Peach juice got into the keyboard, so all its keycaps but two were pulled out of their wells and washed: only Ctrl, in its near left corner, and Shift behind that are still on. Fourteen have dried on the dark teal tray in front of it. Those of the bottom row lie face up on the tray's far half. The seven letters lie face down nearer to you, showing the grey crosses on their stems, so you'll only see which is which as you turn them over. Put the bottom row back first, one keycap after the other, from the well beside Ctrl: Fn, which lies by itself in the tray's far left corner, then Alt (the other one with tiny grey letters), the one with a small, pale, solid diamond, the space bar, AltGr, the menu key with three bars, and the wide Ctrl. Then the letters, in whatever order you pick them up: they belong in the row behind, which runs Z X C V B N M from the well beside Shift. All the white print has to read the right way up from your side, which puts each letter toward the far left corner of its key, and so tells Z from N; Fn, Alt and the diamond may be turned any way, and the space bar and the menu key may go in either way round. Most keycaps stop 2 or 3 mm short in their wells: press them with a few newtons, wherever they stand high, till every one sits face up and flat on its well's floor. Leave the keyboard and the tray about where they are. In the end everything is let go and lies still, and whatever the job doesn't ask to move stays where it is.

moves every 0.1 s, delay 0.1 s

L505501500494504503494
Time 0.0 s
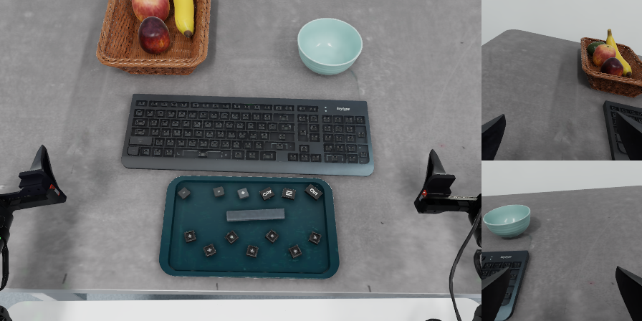C561 R581622322500525597600507498088 L426623326496523597599487507087

L509502500488508506494
L517502499486512509488
L522503499485513509488
L526506498484512510488
L526506498485510510488
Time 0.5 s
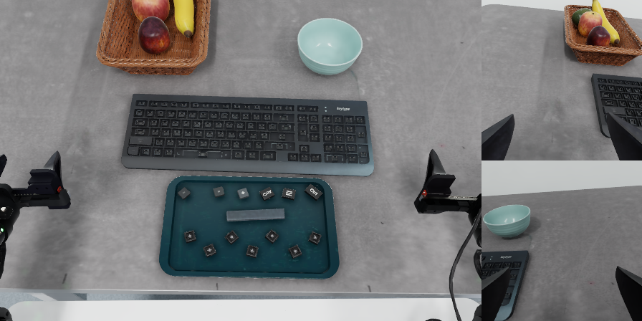C561 R581622322500525597600507498088 L437626325509547588600499490067

L526507498485510510488
L525507499485510509488
L525507499485510509488
L526507499485510509488
L527507499485510508488
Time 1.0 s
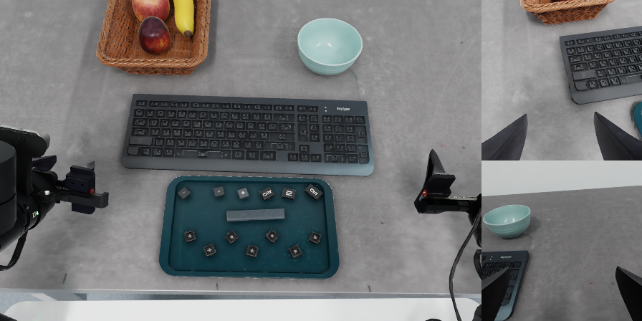C561 R581622322500525597600507498088 L449630323515567573596508473048

L527507499485509508488
L527508498485510508488
L526508498485510509488
L526509498484510509488
L527510497484511508493
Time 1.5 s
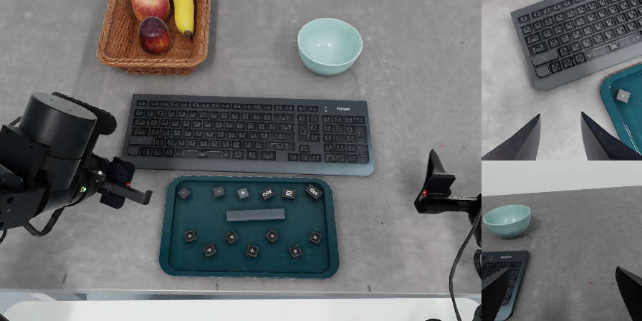C561 R581622322500525597600507498088 L462634322514585551589512455026

L527511496484511508500
L527511496484512508500
L525511496484511508500
L521511496486510507500
L516510495488508506500
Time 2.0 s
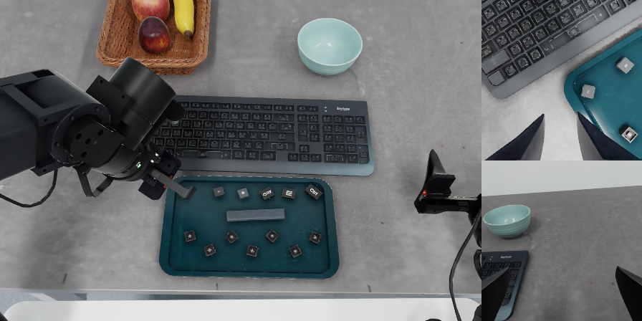C561 R581622322500525597600507498088 L474638321510596527579509439024

L512509496489507506500
L510508496490507505500
L507507496491506504500
L506506496492505504500
L505505496494504503500
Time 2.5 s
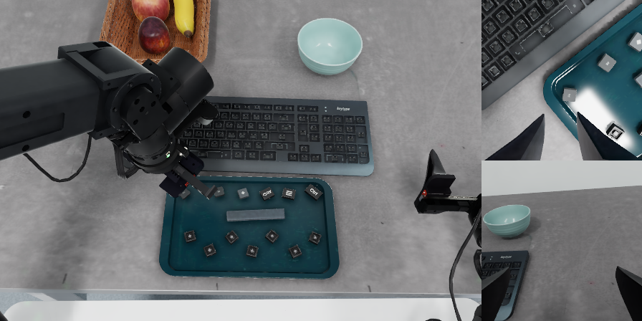C561 R581622322500525597600507498088 L478641320505599513572506431024

L504507496491506504500
L503508497488508506500
L502508496488509506500
L499505495492505504500
L498502495495502502500
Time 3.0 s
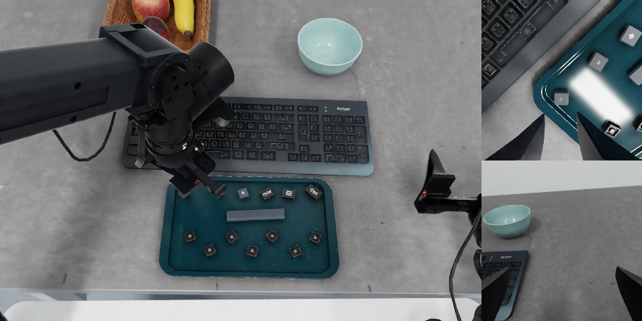C561 R581622322500525597600507498088 L480644319499600502566502425024

L499501497497501501500
L499502497
L499502497
L499502497
L499502498
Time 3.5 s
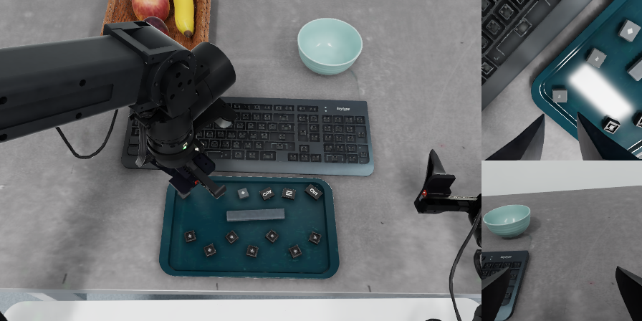C561 R581622322500525597600507498088 L480644319499600500565501424024

hold
hold
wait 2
L500509500
L499516501
L499516501
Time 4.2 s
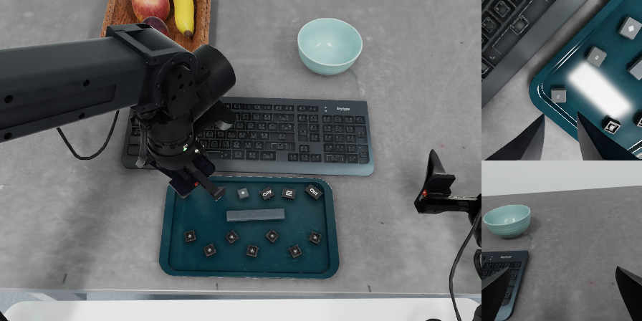C561 R581622322500525597600507498088 L479647318498600499565500424023

L500514501
L501512501
L500512501
L500510501
L500509500
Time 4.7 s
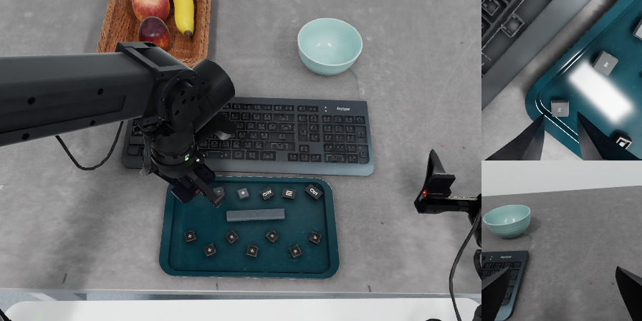C561 R581622322500525597600507498088 L479652319498600499565500424023

L500506500
L500506500
L500508500
L499507499
L500504500
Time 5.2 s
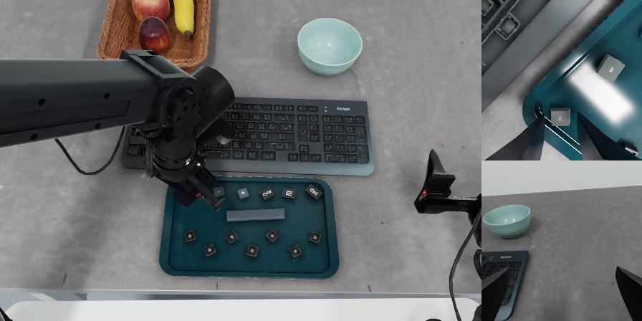C561 R581622322500525597600507498088 L479655319498600499565500424023

hold
hold
hold
hold
hold
L499501499500500500494
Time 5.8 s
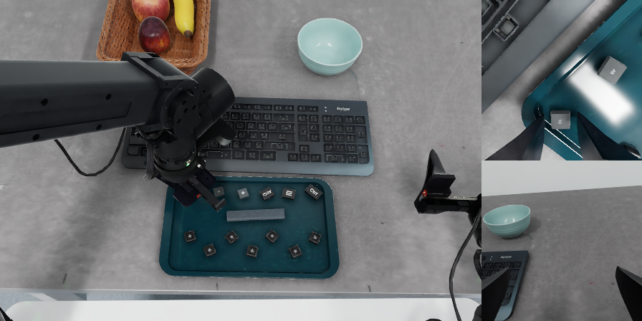C561 R581622322500525597600507498088 L479655319499600499565500424023

L499501499500500500494
L500500500500500500488
L500499500500500499490
L500499500500500499492
L500499500500500500495
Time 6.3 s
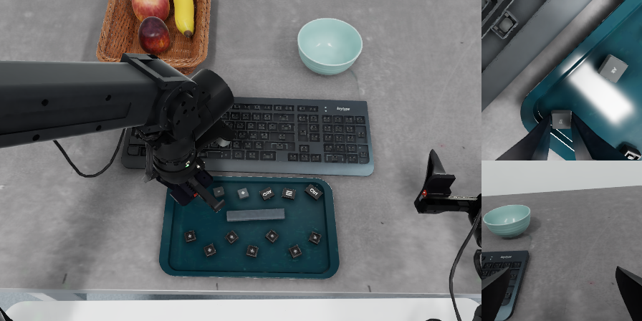C561 R581622322500525597600507498088 L479655319499600499565500424014

L500500500500500500495
L500500500500500500504
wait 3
L500495501501502500500
L499489502502505500500
L495483508505511499500
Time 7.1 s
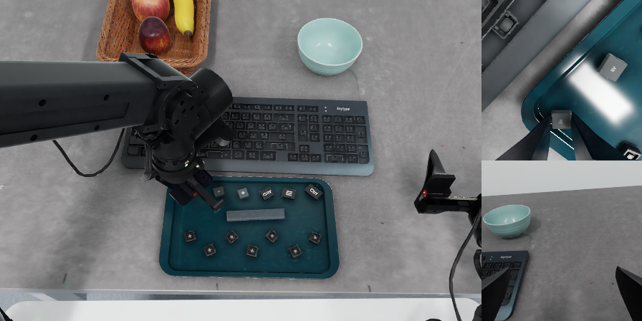C561 R581622322500525597600507498088 L479654319499600500563500423014

L492481513507516498500
L486484520507519498500
L483488523507520499500
L481493526508521499500
L481495527508521498500
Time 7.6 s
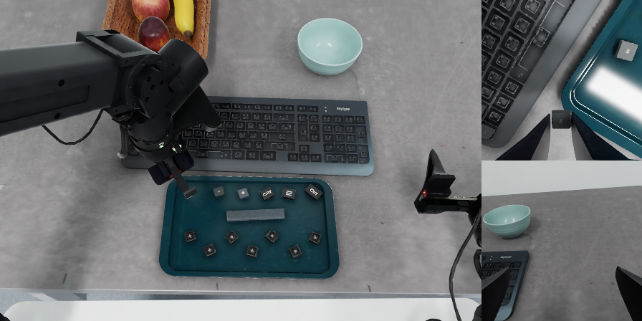C561 R581622322500525597600507498088 L472647328504599510540508409014

L482500526507520498500
L486503521506518498500
L490504516505515498500
L496503509503509498500
L497504507503509498500
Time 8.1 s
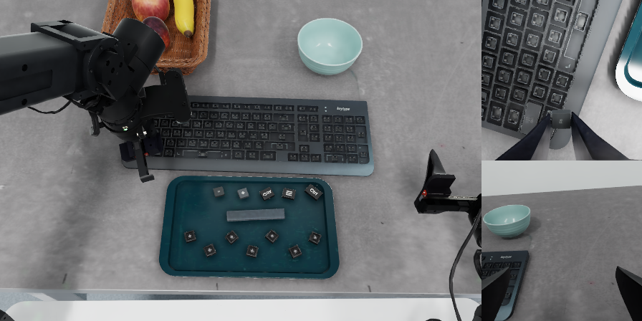C561 R581622322500525597600507498088 L464648338509598517519515403014

L497506505503510498500
L496506506503509498500
L498505506503508498500
L498505505502507498500
L499506502503510498500
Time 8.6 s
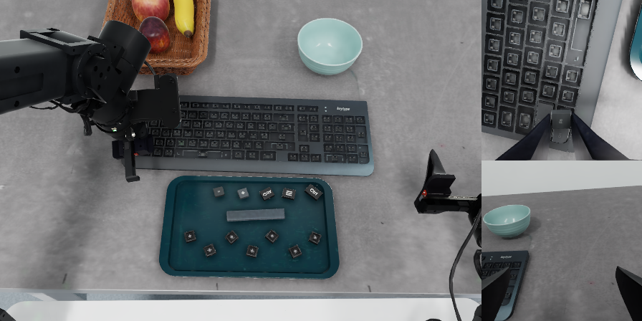C561 R581622322500525597600507498088 L462651341513597520505520402014

L499507501504513497500
L500506500505513497500
L502502502504508498500
L503500501502504498500
L503499501
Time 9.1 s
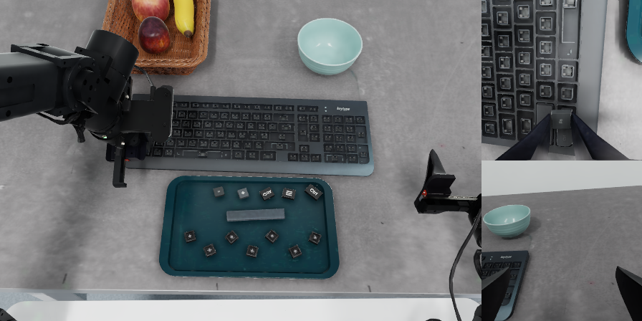C561 R581622322500525597600507498088 L461652341517596523493525403014

L502500499
hold
hold
hold
L499503500
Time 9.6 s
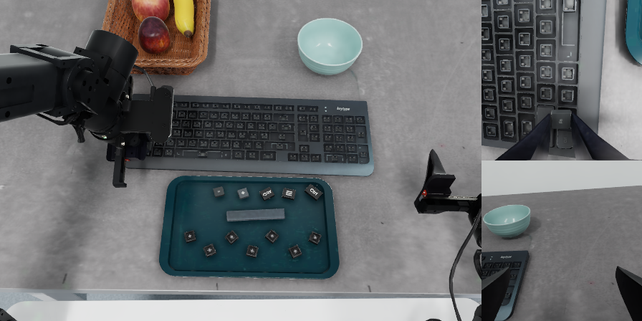C561 R581622322500525597600507498088 L462652341518596523493525403014

L498506500
L498506500
L499505499
L498504498
L498504497
